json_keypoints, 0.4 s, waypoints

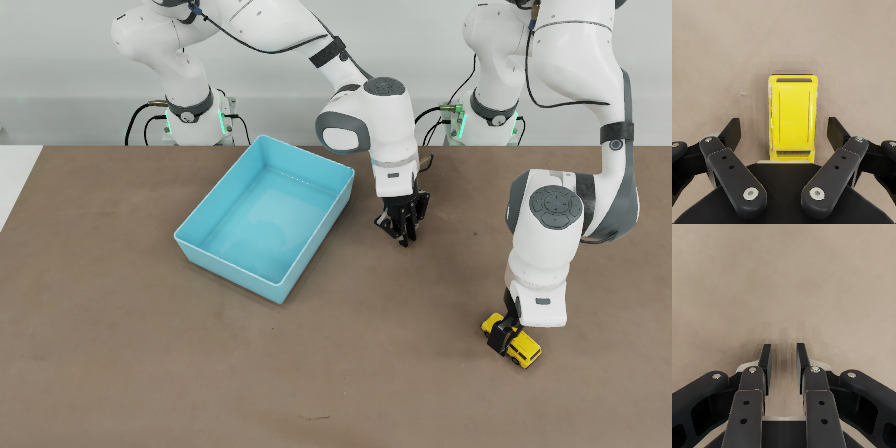R 456 133 21, 26 22 -94, 63 -77 -1, 23. L 680 316 18, 14 10 -99, 64 -77 1, 88. Camera 1066 -26 893, -59 1 -80, 0 100 1
{"right": {"points": [425.5, 107.0, 133.5, 442.9, 149.9, 20.8, 469.9, 116.8, 20.5]}, "left": {"points": [663.5, 303.7, 136.3, 714.1, 274.5, 18.5, 645.6, 357.4, 17.6]}}

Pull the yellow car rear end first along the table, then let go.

{"right": {"points": [427.6, 106.4, 133.4, 446.0, 148.8, 20.6, 472.8, 116.0, 20.6]}, "left": {"points": [662.7, 303.1, 136.9, 712.8, 274.1, 18.9, 644.1, 357.0, 18.4]}}
